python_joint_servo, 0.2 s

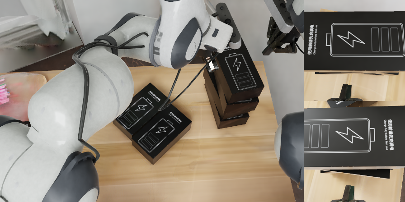R joints 16 27 -31 -88 32 99 -126, 635 -327 274, -9 35 -93, 97 23 0, 0. L joints -28 26 -8 -91 -13 132 49, 594 -162 276, 9 -35 -93, -97 -24 0, 0. Camera 6 18 1166, 47 -1 -88, -2 -100 0
right.servo_j([0.272, 0.471, -0.547, -1.540, 0.554, 1.731, -2.202])
right.gripper.move(0.000)
left.servo_j([-0.493, 0.456, -0.141, -1.592, -0.228, 2.303, 0.849])
left.gripper.move(0.000)

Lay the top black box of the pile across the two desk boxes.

right.servo_j([0.272, 0.472, -0.547, -1.538, 0.554, 1.730, -2.202])
left.servo_j([-0.498, 0.467, -0.136, -1.573, -0.225, 2.295, 0.844])
